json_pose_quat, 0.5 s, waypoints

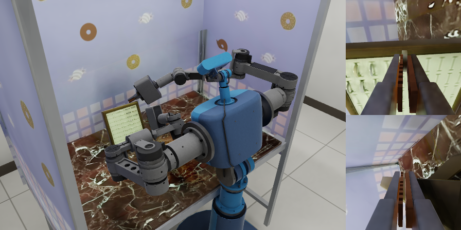R 577 104 231, 47 74 -49, -27 -41 -87, 2. L 454 91 155, 83 -7 -56, -55 10 -83, 3. Camera -654 850 1108, 63 -53 -56, -64 -76 0
{"right": {"position": [0.577, 0.104, 0.231], "rotation": [0.486, -0.827, 0.246, -0.139], "gripper": 0.002}, "left": {"position": [0.454, 0.091, 0.155], "rotation": [0.328, -0.579, 0.666, -0.337], "gripper": 0.003}}

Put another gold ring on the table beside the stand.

{"left": {"position": [0.442, 0.017, 0.078], "rotation": [0.207, -0.562, 0.760, -0.253], "gripper": 0.000}}
